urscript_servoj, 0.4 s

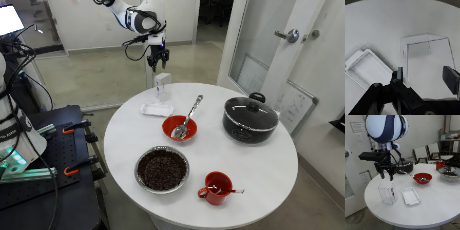R joints 41 42 -17 -97 15 140 90, 628 296 190, 6 2 -100, 96 28 6, 59. Camera 260 -578 658, 36 68 -64, 90 -44 3
servoj([0.7104, 0.7288, -0.3032, -1.6870, 0.2687, 2.4363, 1.5787])
rq_move(84)

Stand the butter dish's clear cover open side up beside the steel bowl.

servoj([0.3421, 0.6701, -0.0512, -1.7816, 0.6391, 2.4242, 1.1448])
rq_move(139)
